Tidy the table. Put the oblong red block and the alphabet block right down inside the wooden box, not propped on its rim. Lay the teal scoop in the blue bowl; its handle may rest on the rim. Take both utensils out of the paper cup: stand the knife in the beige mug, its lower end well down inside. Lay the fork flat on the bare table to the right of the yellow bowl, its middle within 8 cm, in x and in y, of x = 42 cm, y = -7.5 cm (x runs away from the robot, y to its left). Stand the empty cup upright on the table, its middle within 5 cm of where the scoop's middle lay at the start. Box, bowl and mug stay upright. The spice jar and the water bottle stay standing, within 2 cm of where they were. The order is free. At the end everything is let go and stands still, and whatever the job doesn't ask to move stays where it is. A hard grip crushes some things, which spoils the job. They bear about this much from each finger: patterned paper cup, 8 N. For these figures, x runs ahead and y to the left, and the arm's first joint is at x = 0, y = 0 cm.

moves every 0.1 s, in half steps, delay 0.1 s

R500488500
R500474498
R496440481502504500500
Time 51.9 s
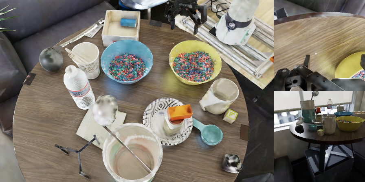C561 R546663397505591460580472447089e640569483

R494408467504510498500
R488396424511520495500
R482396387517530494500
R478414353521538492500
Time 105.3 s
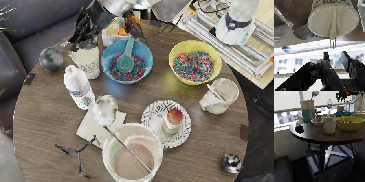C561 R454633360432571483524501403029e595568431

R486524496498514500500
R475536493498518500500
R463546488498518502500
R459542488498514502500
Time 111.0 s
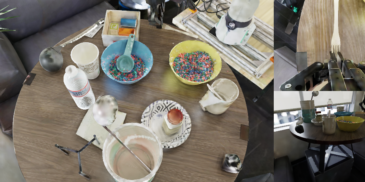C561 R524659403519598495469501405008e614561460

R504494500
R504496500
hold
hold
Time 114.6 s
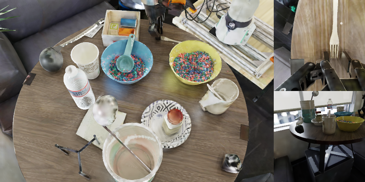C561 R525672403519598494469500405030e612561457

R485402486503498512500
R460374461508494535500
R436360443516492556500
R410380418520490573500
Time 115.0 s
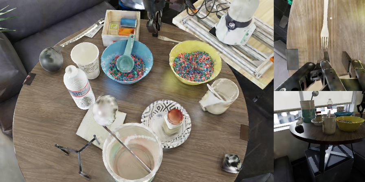C561 R518659398505600496473498404030e614561458

R390406398521490583500
R378446386521490587540
R368472381521490587540
R367492387519490581540
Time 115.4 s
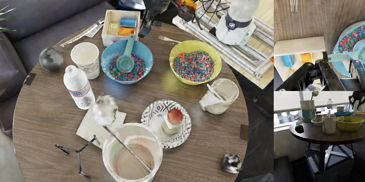C561 R502647381461592504482497402042e615561454

R369502391518492574540
R383502409513494562537
R394496420511494551528
R416490439506496539520
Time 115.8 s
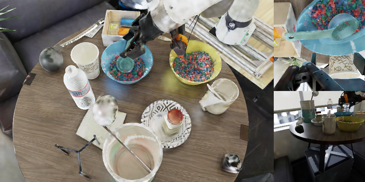C561 R487649367433574508489500401078e608562443

R435486455505498529511
R455482471502500520500
R470482483501502512500
R479482490499502510500
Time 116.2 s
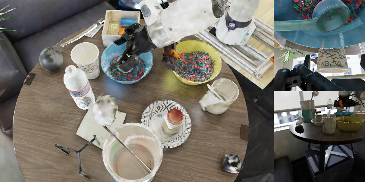C561 R481649362426567508490501401088e604564438

R483482494499502508500
R484484496499502506500
R486486496499502506500
R488490497
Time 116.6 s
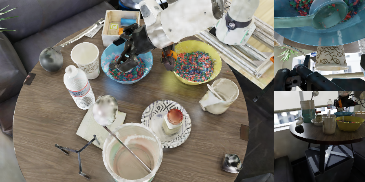C561 R480648361425566508490500401088e603564437

R492494499
R496498500
hold
hold
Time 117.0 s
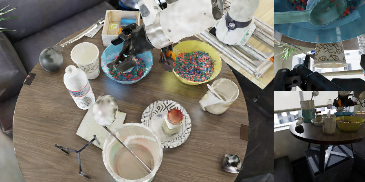C561 R479647361424565508490500401088e603564437

hold
hold
hold
R492506501
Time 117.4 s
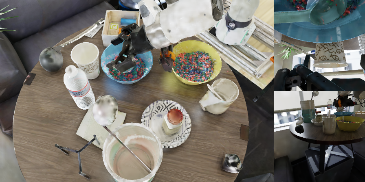C561 R479647361424564508489500401088e603564436

R484514502
R464532502
R446546500
R434550499
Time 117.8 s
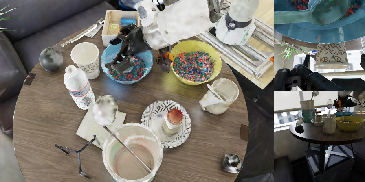C561 R476650362424564510488501401088e601566435

R430546496
R430536496
R432528497
R444518496
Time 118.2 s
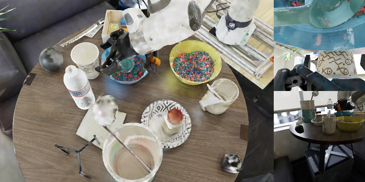C561 R467656364424564511487501401088e595569430

R456512495498494500500
R473506493498494500500
R483502492498494500500
R491500491500494500500
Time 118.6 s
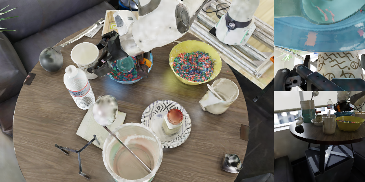C561 R462658364424564511486501401088e592570428

R495498491500494500500
R497500494500494500490
R497500494500494500490
R490490497500494498493
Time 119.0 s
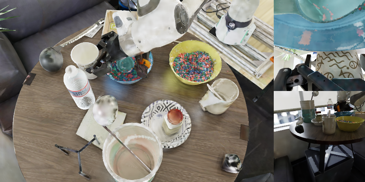C561 R462658364424564510487500401078e591571428

R484478498
R484452498
R486434498
R497394494
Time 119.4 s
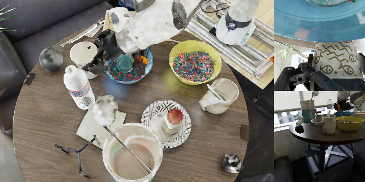C561 R459653363423564508490501401078e592570428

R507360495
R528332485500506498500
R549318475500508498500
R584332453500510496500
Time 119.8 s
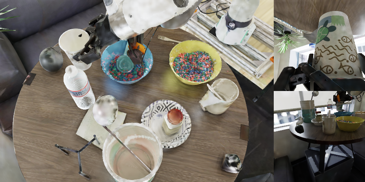C561 R457630360422563508489499401078e595568430

R609350437501510494500
R639384421503510492500
R658410413503510492500
R671436408501510492500
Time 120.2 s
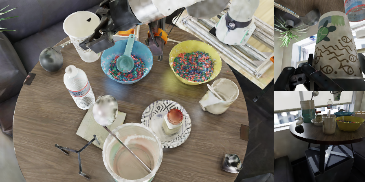C561 R474608347423562511486500401078e602566431

R677450407499510494500
R681464409499512494500
R683474409498514496500
R681490411498514496500
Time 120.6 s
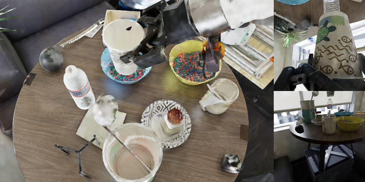C561 R501601331424563513483501401078e607566428

R677504407498514498500
R665532411500514498500
R656554414500516498500
R635586426500516498500
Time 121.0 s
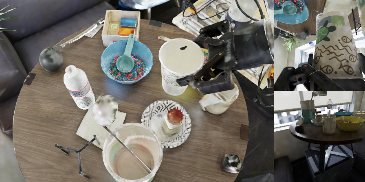C561 R528604316425564515480500402078e611568421

R619608439500516500500
R598632454500514500500
R584644467502514500500
R570646481502512502500
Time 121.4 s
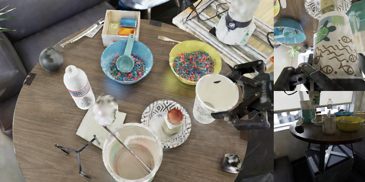C561 R545622306426565518476500403078e613572412

R563646493502512502500
R548630503500508502500
R534616506500506502500
R519592508
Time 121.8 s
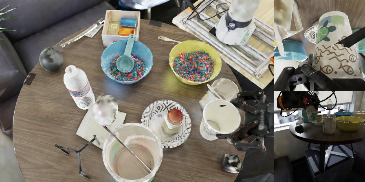C561 R553644303427565522472501404078e613576405

R511576511
R507556511
R505544513
R505526513
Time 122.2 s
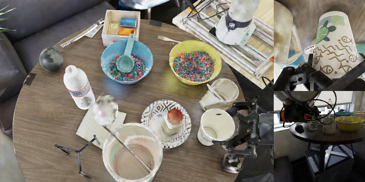C561 R553655303427564523471502404078e613578402

R505512513
R505504513
R505502513
R505500513
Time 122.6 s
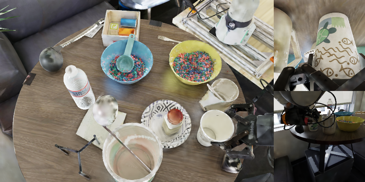C561 R553656303427564523471501404078e613579402

R505498511
R503494510
R503492508
R503494506
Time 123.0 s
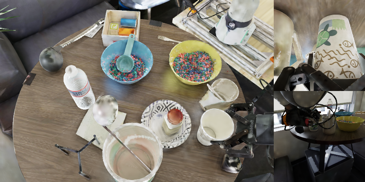C561 R554657304427564523470501404078e613578403

R502496502
hold
hold
R500504498
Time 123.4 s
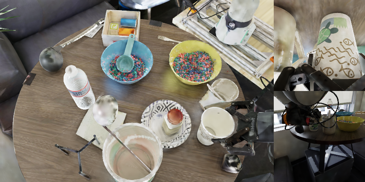C561 R554656305427564523471501404078e613577403

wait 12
R498502496500500500510
R499500494500500500510
R497500492500500500507
R497498492
R511498487
